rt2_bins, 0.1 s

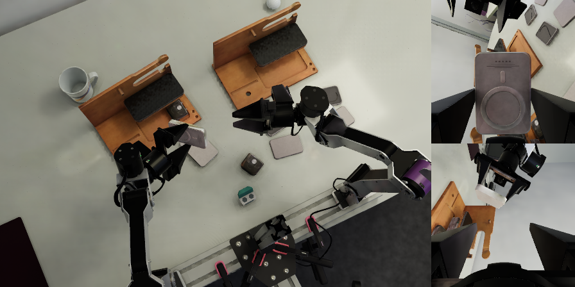R 281 -59 246, 38 92 -6, 4 5 100, 78. L 307 71 210, 36 -87 -34, -45 15 -88, 66. Camera -22 148 1407, 23 -11 -97, -44 -90 0

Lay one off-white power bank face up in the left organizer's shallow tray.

0 133 116 124 111 114 115 40 133 138 117 141 147 143 183
